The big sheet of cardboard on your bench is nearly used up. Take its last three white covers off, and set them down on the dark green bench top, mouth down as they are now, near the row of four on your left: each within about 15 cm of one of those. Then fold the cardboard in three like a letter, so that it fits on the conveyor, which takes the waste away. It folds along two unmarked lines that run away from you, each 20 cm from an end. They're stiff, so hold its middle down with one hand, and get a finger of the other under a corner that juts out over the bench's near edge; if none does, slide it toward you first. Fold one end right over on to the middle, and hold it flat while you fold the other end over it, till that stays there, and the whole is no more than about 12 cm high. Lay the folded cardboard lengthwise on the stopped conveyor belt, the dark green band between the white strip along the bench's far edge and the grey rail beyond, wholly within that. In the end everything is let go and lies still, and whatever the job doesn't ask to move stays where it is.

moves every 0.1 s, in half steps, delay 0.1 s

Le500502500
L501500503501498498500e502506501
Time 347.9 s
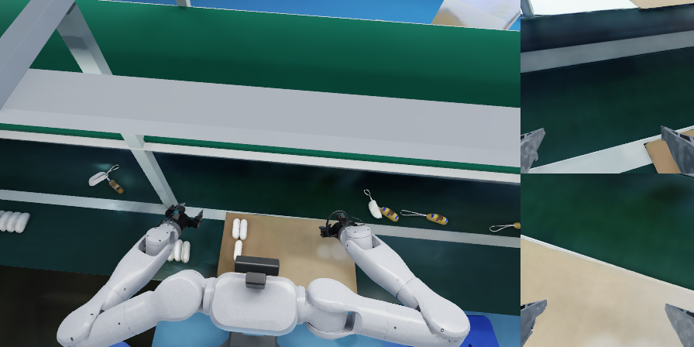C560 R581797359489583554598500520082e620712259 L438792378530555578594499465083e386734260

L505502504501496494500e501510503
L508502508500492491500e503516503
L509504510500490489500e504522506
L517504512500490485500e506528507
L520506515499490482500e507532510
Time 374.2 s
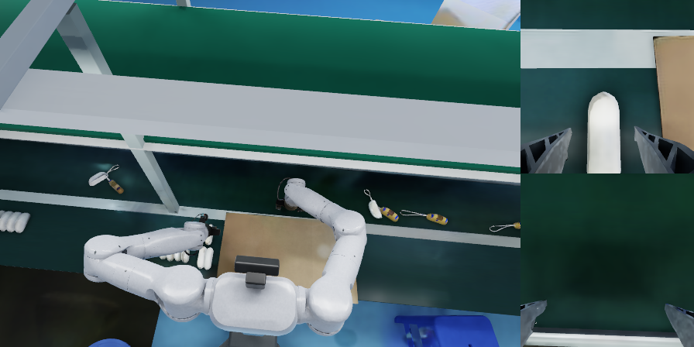C560 R545845396501600508599500489082e582741333 L448832367504591542600500490045e387730309

R499510497
R499510497
R499510497
R499510497
R499510497
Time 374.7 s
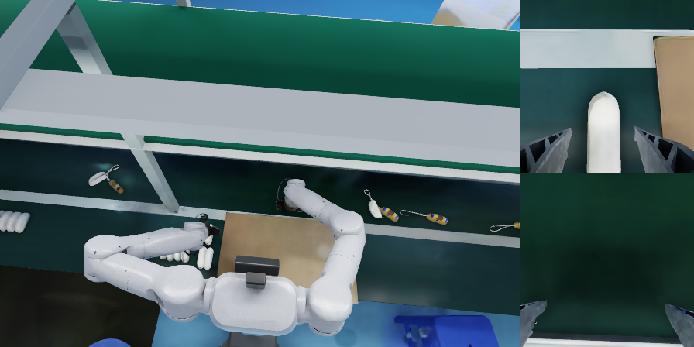C560 R545847396501600508599500489082e581742333 L448832367504591542600500490045e387730309

R499508497
R499508497
R498510499
R499510497
R499506497
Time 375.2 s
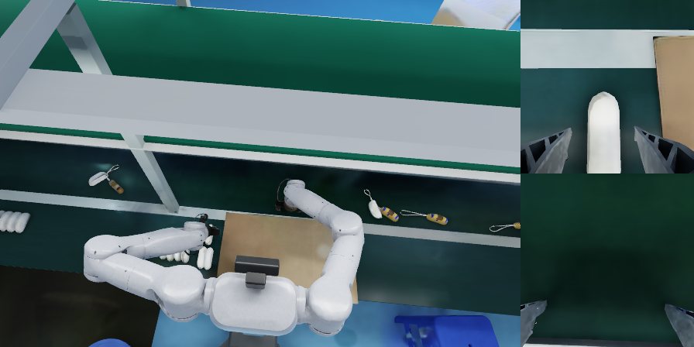C560 R545848396501600508599500490082e580743333 L448832367504591542600500490045e387730309

R500500500
R500500500
hold
hold
hold
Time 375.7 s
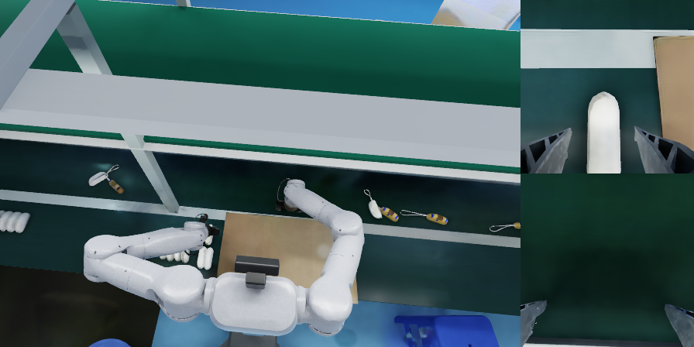C560 R545848396501600508599500489082e580743333 L448832367504591542600500490045e387730309

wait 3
R497492492
R496484483
R499486487
R501492487
R500498485
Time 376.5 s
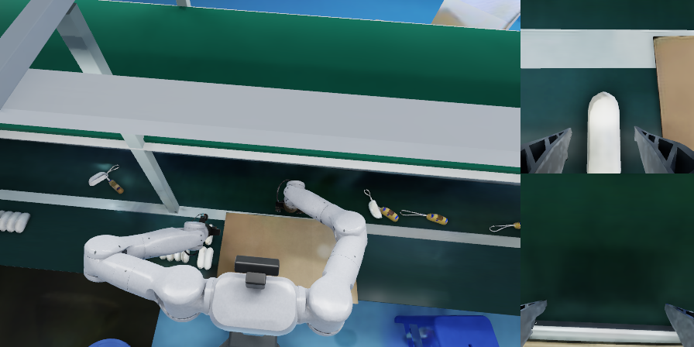C560 R544847393501600508599500490082e583741333 L448832367504591542600500490045e387730309

R499498482
R502500486
R501502487
R503504488
R502504490
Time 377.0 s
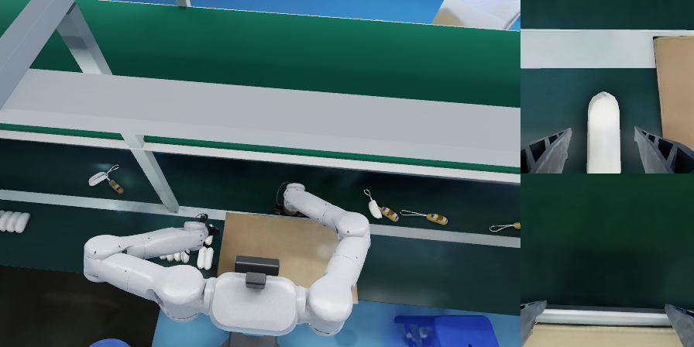C560 R544846390500600509599501490082e585741332 L448832367504591542600500490045e387730309

R503504488
R503504488
R504504486
R503502488
R503502488
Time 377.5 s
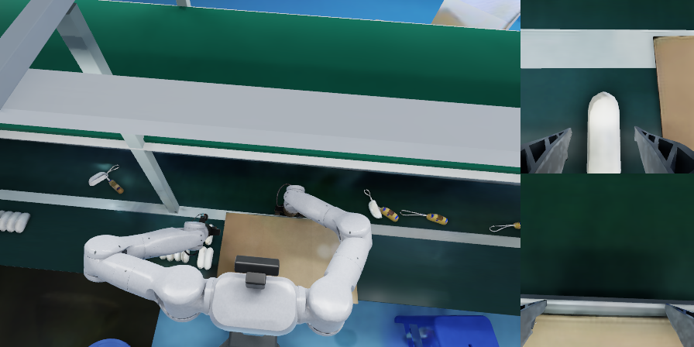C560 R544847388500600509599501490082e586741331 L448832367504591542600500490045e387730309

R501502487
R501502487
R501502487
R503502488
R503502488
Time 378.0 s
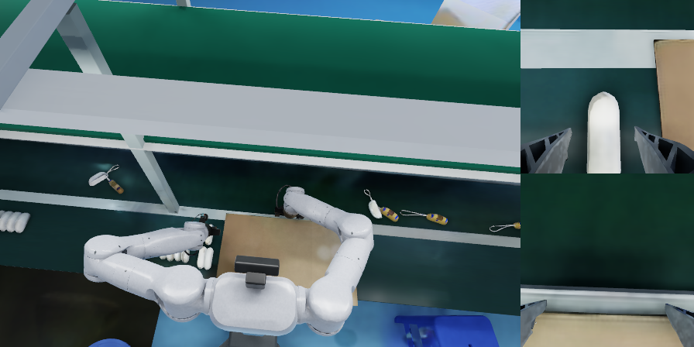C560 R543846386500600509599501490082e587741330 L448832367504591542600500490045e387730309

R501502487
R502502486
R502504486
R503504488
R503504493
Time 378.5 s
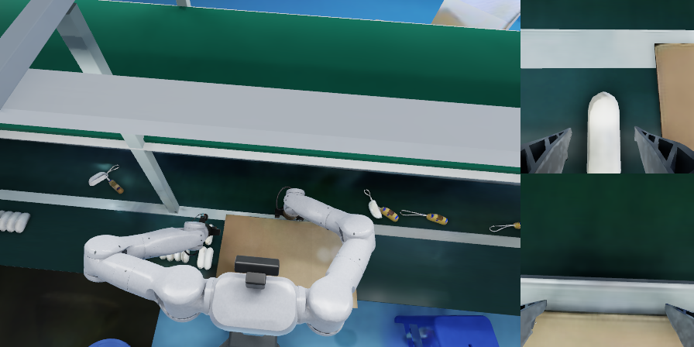C560 R543846385500600509599501490082e588741330 L448832367504591542600500490045e387730309

R503504493
R502504495
R502504495
R502502495
R502502496
hold
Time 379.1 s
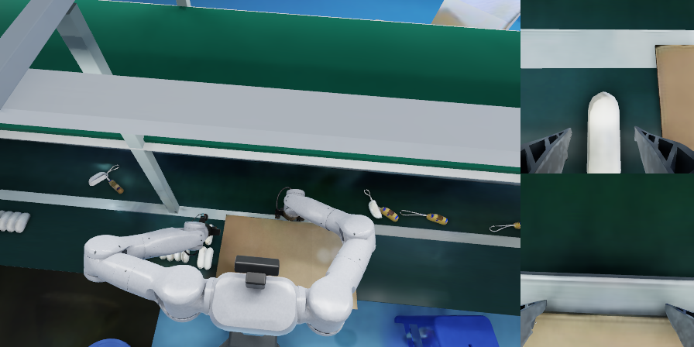C560 R544847384501600508599500490082e589741329 L448832367504591542600500490045e387730309

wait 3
R499488502
R500476504
R500466509
R500474511
R498482499507494503500
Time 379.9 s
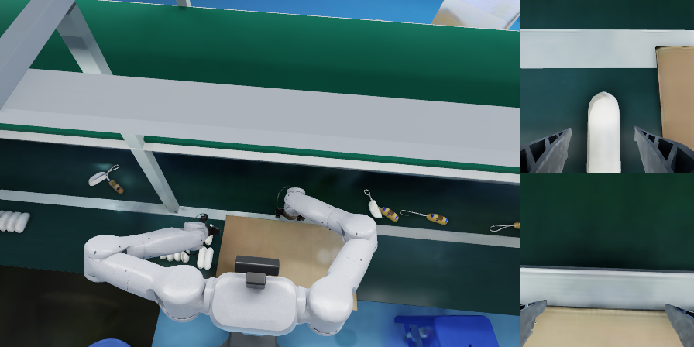C560 R544844383501600508599500490082e590739329 L448832367504591542600500490045e387730309

R496484485510486507500
R499482478510486507500
R501482478510488507500
R501484478512486507500
R502486477512484507500
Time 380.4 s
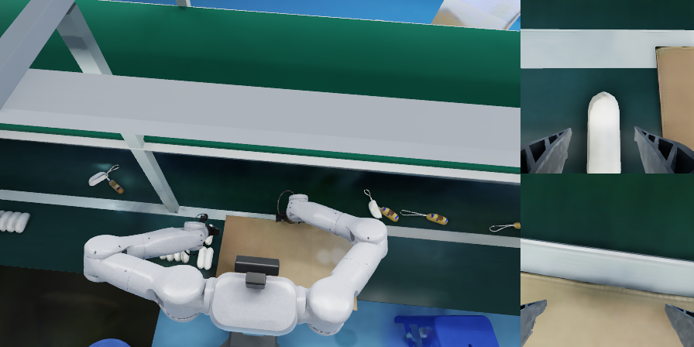C560 R542840379494599516600506501082e597737324 L448832367504591542600500490045e387730309

R501486474510484507500
R501486478508488506500
R503490484508490506500 L499502488503506499496
R502492486508490506500 L499502478503510497500
R503494484508490506500 L496504465502510496500
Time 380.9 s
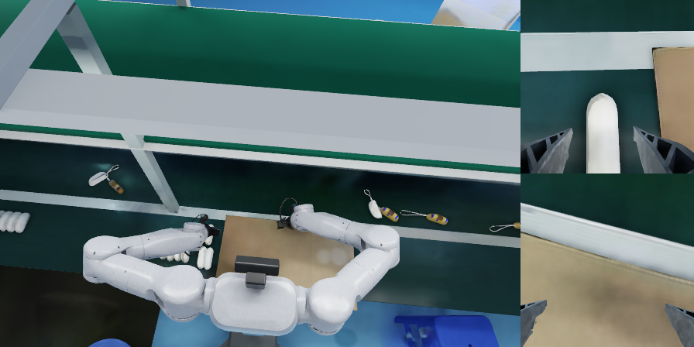C560 R542838374487597522599510514082e603735318 L448831367505590543599500488043e387729309

R501494483508490506500 L497502466503510497500
R502496481507490505500 L496504465503510497500
R501498487505492502500 L497504477501506498500
R500498489505494502495 L495504476501506498495
R499498487507490505495 L501500474503510497495
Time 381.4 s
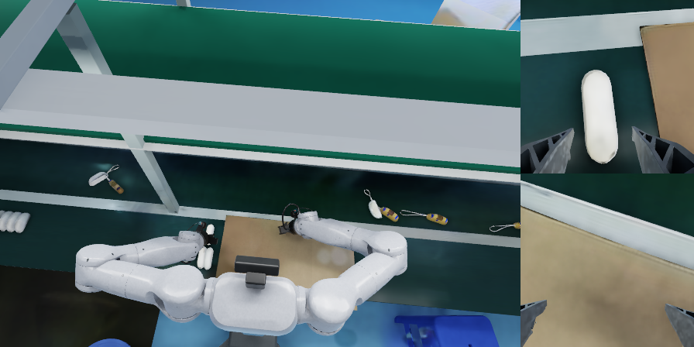C560 R542838369481594527596513524081e608734312 L448832360512588545598497479040e384727301

R502498481507488505500 L496504465503508497500
R504498482508490506500 L497502468503510497500
R500498480508490506500 L497504466502510496500
R502500486503494503500 L497504477
R501500487505494504500 L497504477501506498495
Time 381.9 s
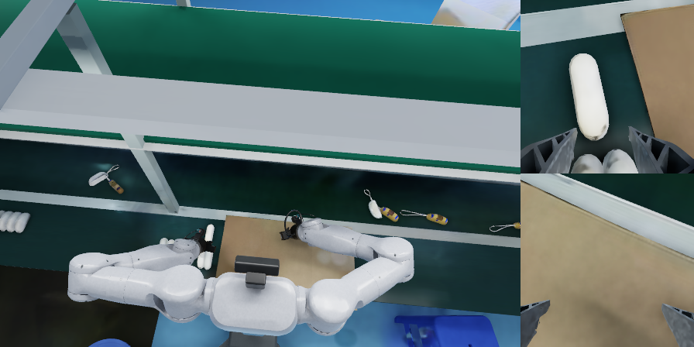C560 R542838364474592530593515534078e611733307 L448832353519586547595496470037e382725295

R500498489509490504500 L499500473503510497495
R502500481507490505500 L496502465503510497500
R502500481507490505500 L497504466503510497500
R502500481507490505500 L497504466503510497500
R501500487505494504500 L497502477
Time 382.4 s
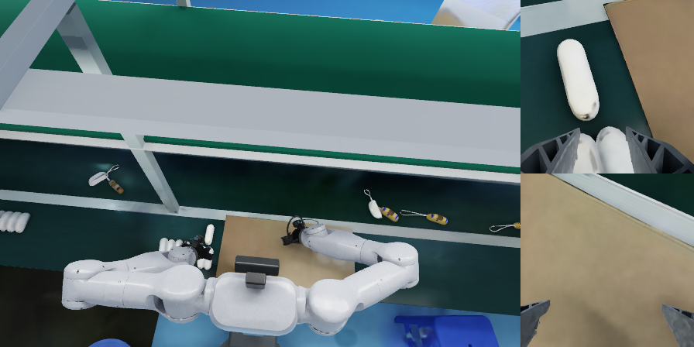C560 R542838361467589533589517543078e613733303 L448832346525584548592495461032e381723290

R503498488505492502495 L497502477501504498495
R500498485507490503495 L501500474503510497495
R501498483508490506500 L497504466502510496500
R500500480508488506500 L495504467503510497500
R502500481507490505500 L494504469503510497500
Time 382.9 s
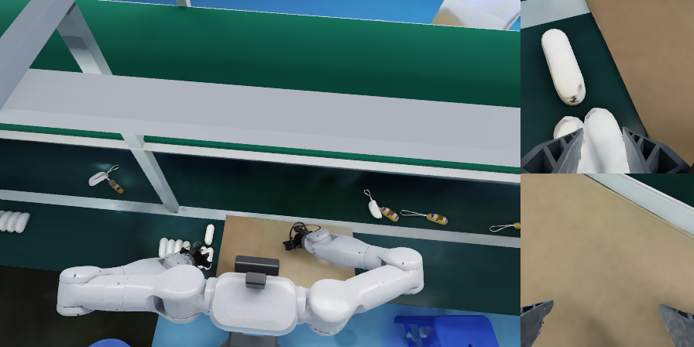C560 R542838357461585535584517552073e615732299 L448832340531582548588494453028e381720285

R501500487503494503500 L493504477
R502500490505494504500 L494504480500506500494
R499498487507490505500 L496502474503510497494
R504502482507490503500 L494504469503510497500
R504500482509490504500 L491506466503508499500
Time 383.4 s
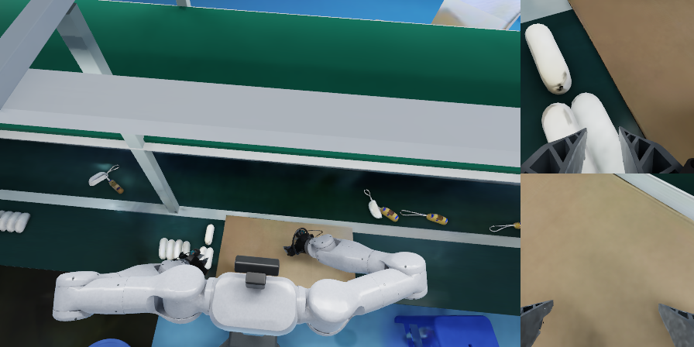C560 R542838352454581536578518560073e617732295 L448832334537579548584493446022e381718282

R503500479507488505500 L495504467503510499500
R503500488503494503500 L495504476501506498500
R505500493505494502494 L494504480503506499495
R503500488509490504494 L494504473503510497495
R504502482507490503500 L493504466503510497500
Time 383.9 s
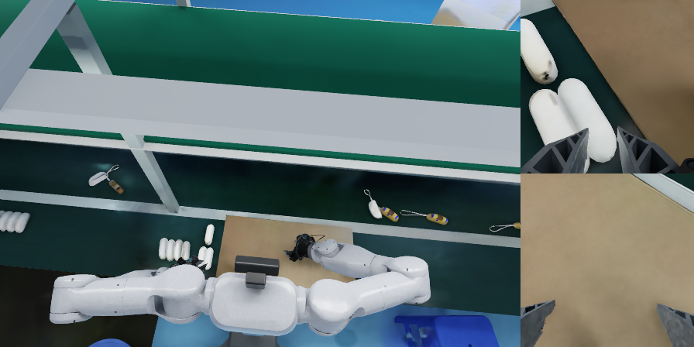C560 R541838348448577536572517567069e618731292 L448832328543577548579493439019e381716280

R504502480507490505500 L493504466503510499500
R504500482508490506500 L496506465501510498500
R507502490504494502500 L494504478
R505502489504492502500 L494504478503506499495
R501500487509490504500 L497504472505510498495
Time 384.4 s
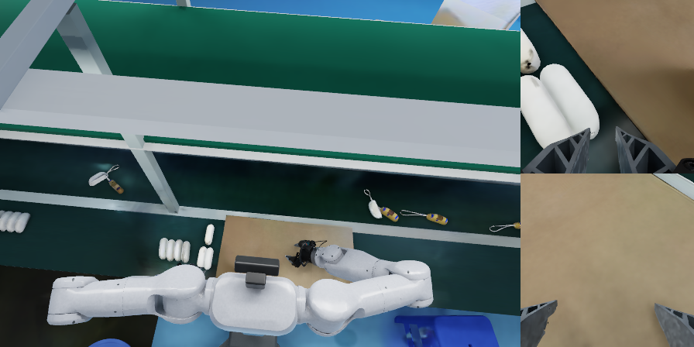C560 R542838344442573536565516574068e618731289 L447832322548574546574494433017e381715278

R504502482509490504500 L496508465503512499500
R504502480507488505500 L497506468502512496500
R505502483507488505500 L496506470502510496500
R505502483507490503495 L496510470503510499500
R503502479509488504495 L498512469503512497500
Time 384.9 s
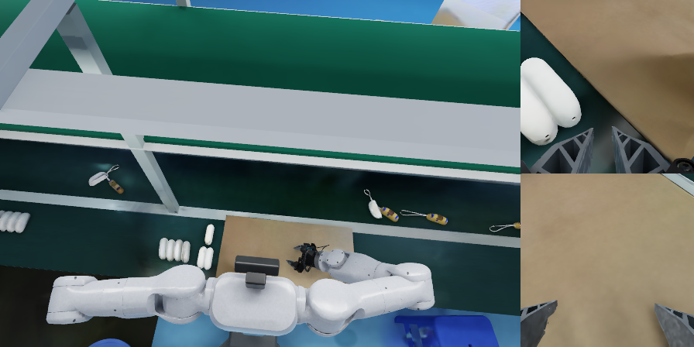C560 R541838339435568534556513581067e619731288 L447833315555571544567494426013e381715279

R503502479508488506500 L499514467503512497500
R505504478507488505500 L497514468503512497500
R505502483507490503500 L499510473503510497500
R503504484507490503500 L498514475503510499495
R502506481507488503500 L501518474503512497495
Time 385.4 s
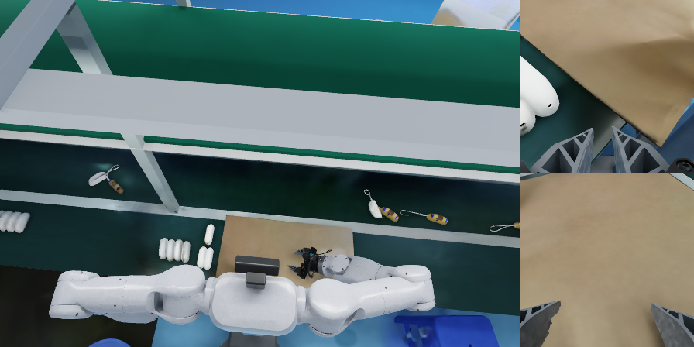C560 R542838334428562532547509588063e619732287 L447836308561568541559496419011e381717282

R502506477508486506500 L501520472503514497500
R501506478508488506500 L501518472503514497500
R502508481505490502500 L502514477503510497500
R500510485505490502500 L500514480503508499495
R499510487505492502500 L500514480501508498495
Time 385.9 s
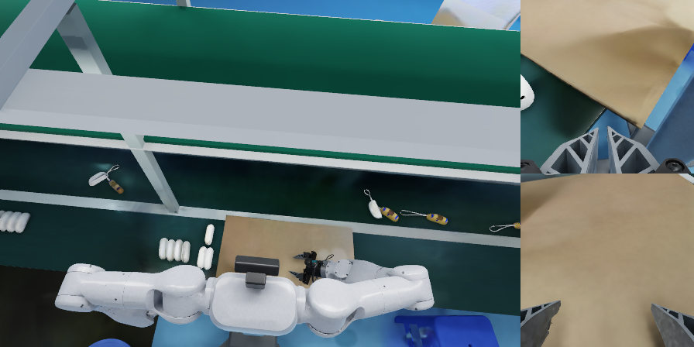C560 R542840329423557528538505592063e618734288 L448839303567565537550498413003e381722287

R498512486505492502500 L501514483501508498500
R498510486505492504500 L500512485501508498500
R499512488504494502500 L501510487501506498500
R500510489504494502500 L499510488503506499500
R498508490504494502500 L499508487503506499500
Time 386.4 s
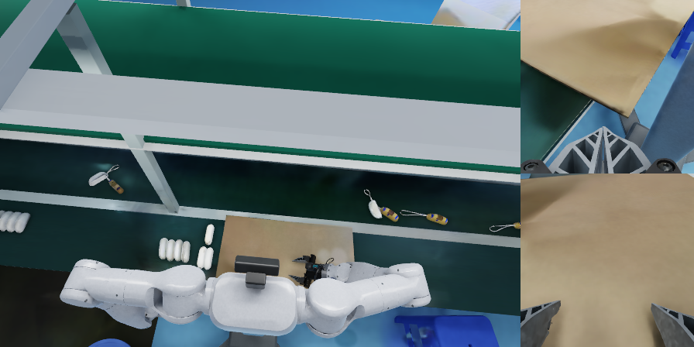C560 R541842325420554526532502595063e617736290 L448842300570563534545499411000e382726291

R500508491504494502500 L499508487
R499506493504496502500 L500508489501504498500
R500506496502496501500 L500506489
R498506495 L500506491500504500500
R499504497502496501500 L500504491
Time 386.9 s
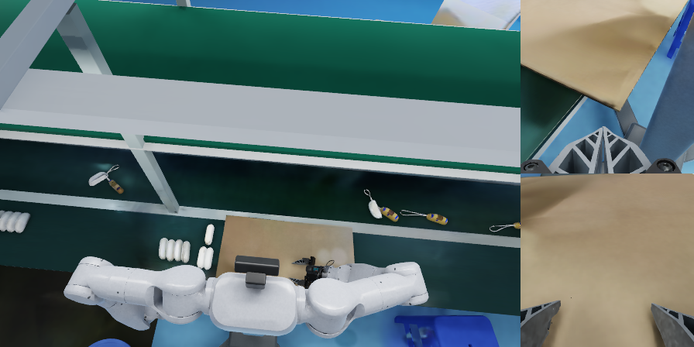C560 R541844323418552524529501596063e617738291 L448844298572562533542500409000e382729293

R498504499 L500502496
R499506502
R499508502
R499508502
R499506502
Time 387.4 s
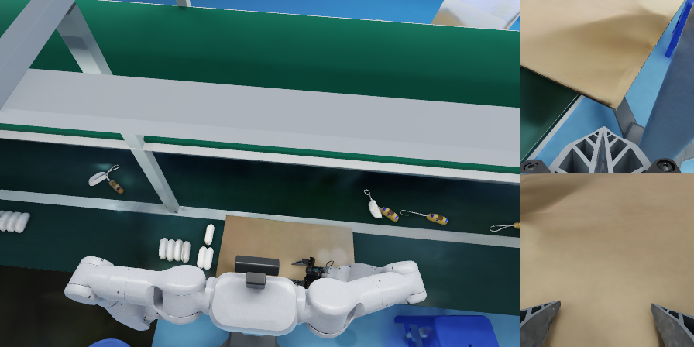C560 R541845322418552523527501596063e616739292 L448844297572562532541500409000e382729293

R500504504
R500508504
R501508503
R501510503
R502514501
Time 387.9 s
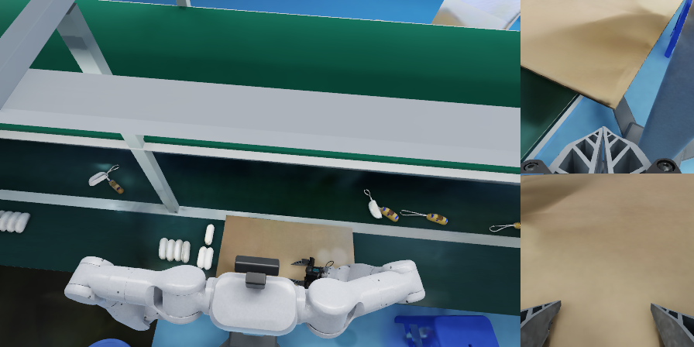C560 R541846322417550523527500596062e616740293 L448844297572562532541500409000e382729293

R502514501
R503512499
R504512500
R504512500
R503512499
R503512499
R504512500
R504512500
R503512499
R503512499
R504512500
R504512500
R503512499
R503512499
R504512500 L520518504
R504512500 L541536507
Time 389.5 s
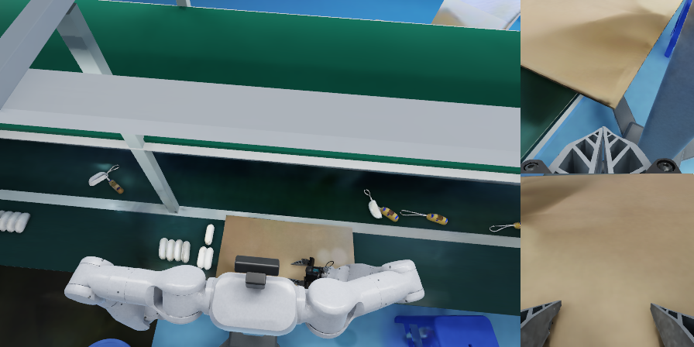C560 R541846323416550524527500596062e615740293 L448844297572562532541500409000e382729293

R504512500 L553540513
R504512500 L552538516
R504512500 L548536519
R503512499 L547536518
R504512500 L531500514
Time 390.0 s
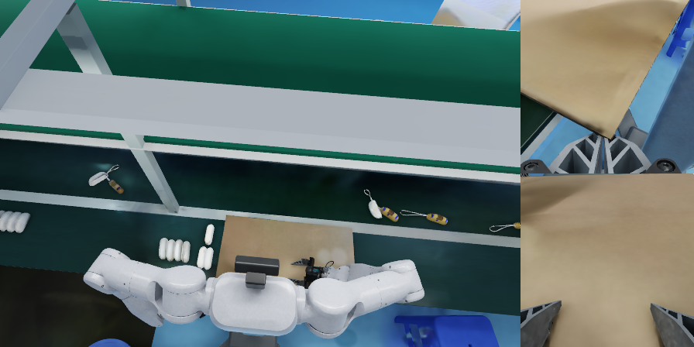C560 R541846323416550524527500596062e615740293 L459853300572562532541500409000e387742303

R504512500 L516464507
R503512499 L509436504502502495500
R504514500e498504504 L514424502504504491500
R504512500 L523410502506508485500
R504512500 L534398502508510482500
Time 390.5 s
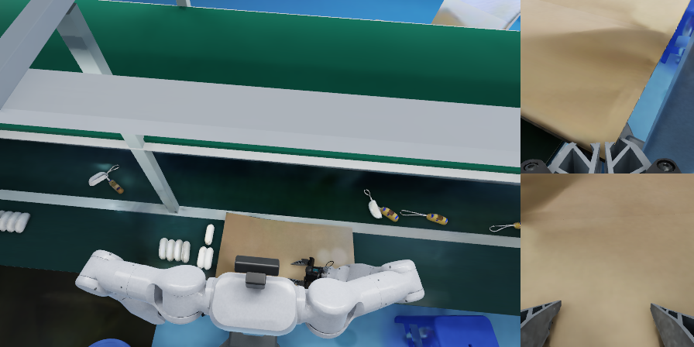C560 R540845323416550524527500596062e615740293 L464844300575559530537500407000e385734298

R504514500 L550390507506510481500
R504514500 L561388510506510481500
R504514500 L563400515507508484500
R504516500 L561414520506504487500
R505516498 L526470531506500492500
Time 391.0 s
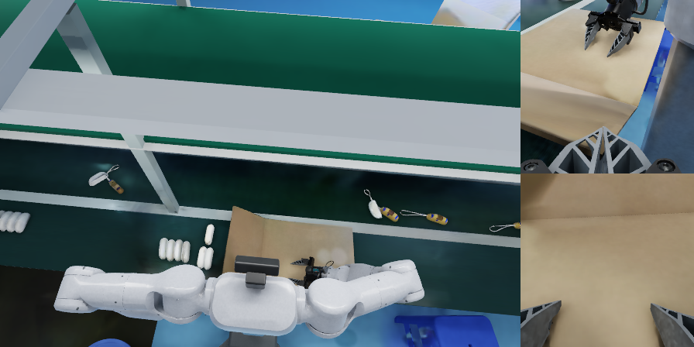C560 R540845323416549524528500596062e615740293 L473822299584549523528499404000e381721286

R506516496 L489518539505498493500
R507516494 L485526528
R507516494 L492520542
R507516494 L495518561502502496500
R508516492 L494518567
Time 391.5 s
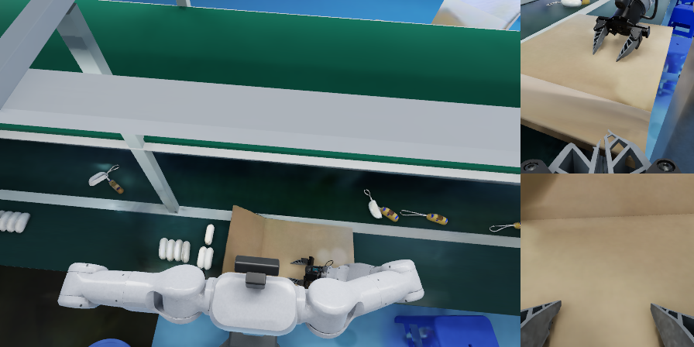C560 R540845323416549524528500596062e615740293 L473823305585546524528499404000e381723289

R508516492 L504508570503502497500
R510514493 L512498573502504496500
R510514493 L515492579503504497500
R510516493 L537464560504504495500
R510516493 L561436540505504493500
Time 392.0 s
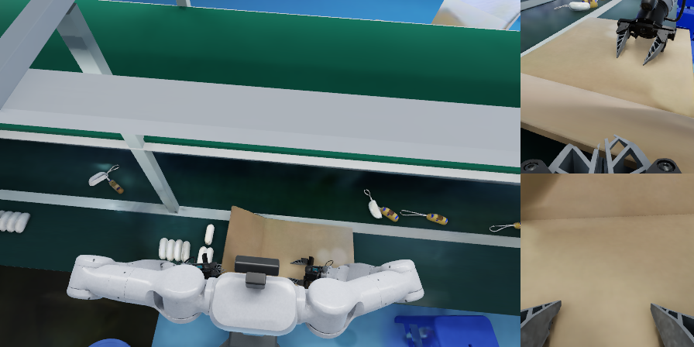C560 R540845323416549524528500596062e615741293 L475825323587544521524499403000e383727296

R510516493 L579416519504502491500
R508516492498500495500 L586410507505502489500
R508516492498500495500 L587422501505502489500
R508516492498500495500 L582440501503502493500
R508516492498498495500 L578450497502504495500
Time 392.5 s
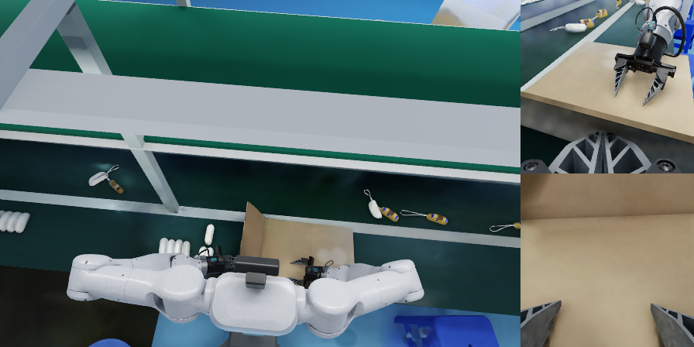C560 R540845324416549525528500596062e615741293 L490812326588542520523499403000e382726295

R508516492498498495500 L581458494502504495500
R508516492497498492500 L584466493502504495500
R508516492497498492500 L585470490501506494500
R508516492498498495500 L584480489500506496500
R508516492 L584490487501506498500
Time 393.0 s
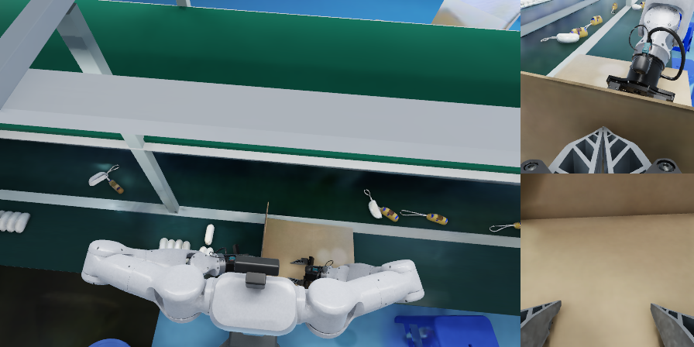C560 R540845324416549525528500596062e615740293 L509806325589542519521500402000e388734309

R508516492498498495500 L583494484
R508516492498498495500 L579506485500506500500
R508516492498500495500 L574518485498506504500
R508516492498500495500 L572524486498506504500
R508516492496498494500 L562536488498508504500
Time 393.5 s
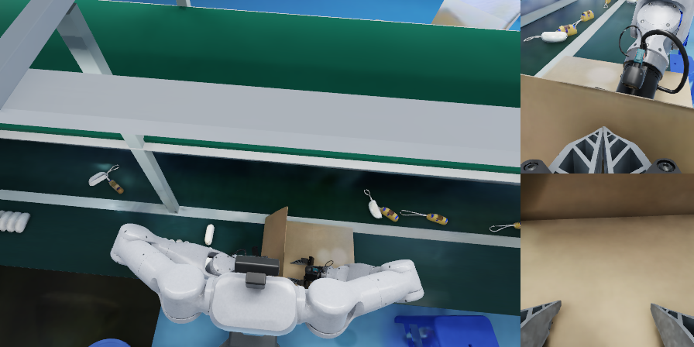C560 R540845324416549525528500596062e615741293 L527810323587546517519500402000e401745325

R508514492496498494500 L551542489498508504500
R508514492498498495500 L539540491498506504500
R508514492498498495500 L529536493498504504500
R508514492498498495500 L518534495498504505500
R508514492 L507532494498504505500
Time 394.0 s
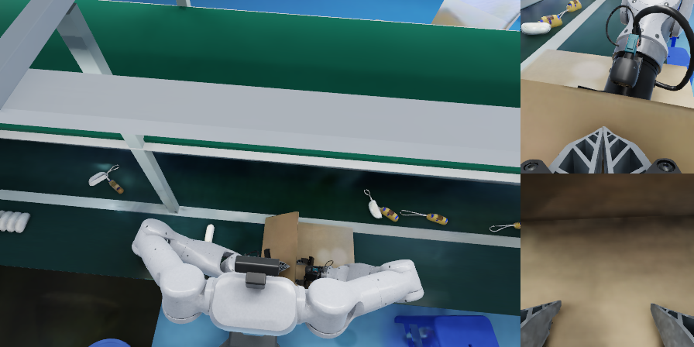C560 R540845324416549524528500596062e615741293 L538819322587548512514500401000e413753332

R508514492 L502530496
R508514492 L499528497
R508512492 L497524497500502504500
R508512492 L496522498
R508512492 L496522498
